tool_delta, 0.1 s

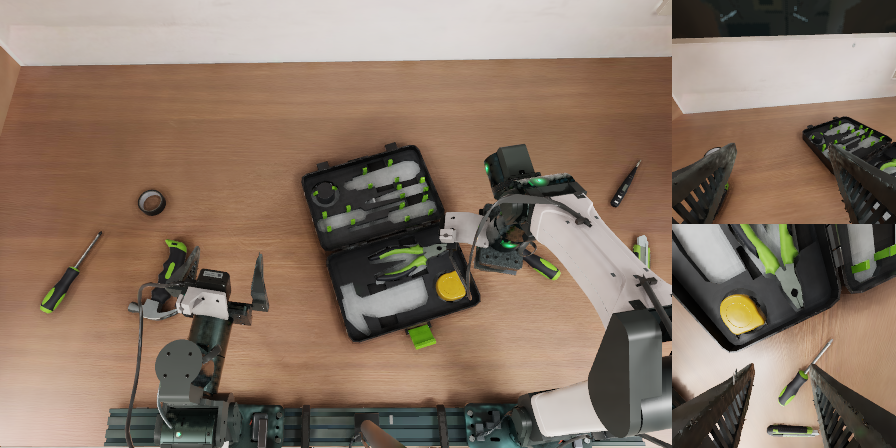R 251 801 249, -1 100 2, 19 -2 98, 58. L -181 690 206, 13 8 99, 99 5 -13, 94. Camera 886, -2 93 35, 100 2 0

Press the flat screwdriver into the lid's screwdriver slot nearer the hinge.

R424517483491501540499 L500500500500500500501
